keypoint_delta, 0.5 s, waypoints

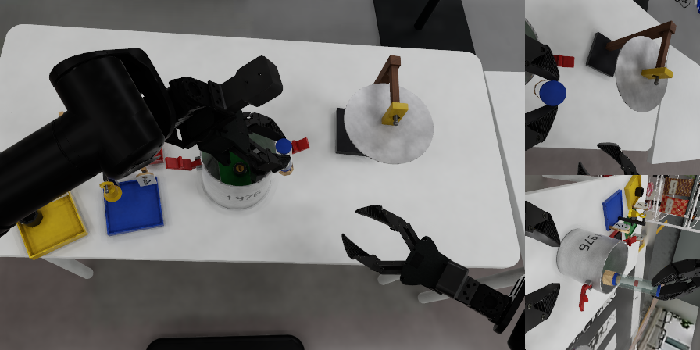R 237 781 208, -76 30 57, 49 -30 82, 46. L 90 678 314, 68 72 15, 21 0 -98, 27. Camera 962, 8 93 36, 100 -8 0

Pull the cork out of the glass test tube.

R500500500498501496502499504 L529527444520470532531470478
